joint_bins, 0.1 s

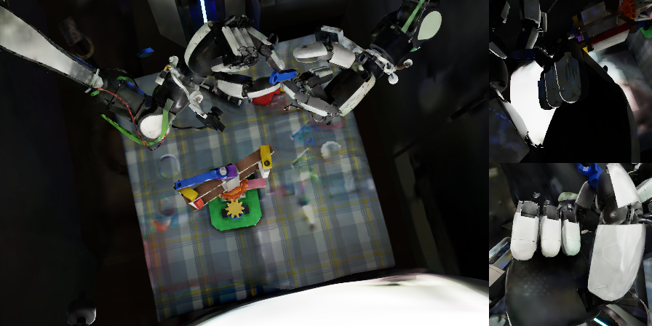R joints -27 -80 71 -54 88 -108, 383 66 304, 40 91 -14, 72 -40 -57, 9, tips 39 91 69, 40 55 75, 22 77 8, 37 76 -6, 51 75 -20. L joints 43 -43 61 39 -44 -94, 374 102 274, 5 -70 71, 65 -52 -56, 34, tips 44 -99 68, 42 -38 70, 27 -70 9, 41 -69 -5, 55 -66 -17. Camera 666 -52 1104, -19 5 -98, 23 97 0

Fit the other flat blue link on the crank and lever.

128 128 128 128 128 128 0 128 128 128 128 128 128 128 128 128 128 128 128 128 128 128 127 128 128 129 129 127 82 128 128 128 128 128 128 128 128 128 128 128 128 128 128 128
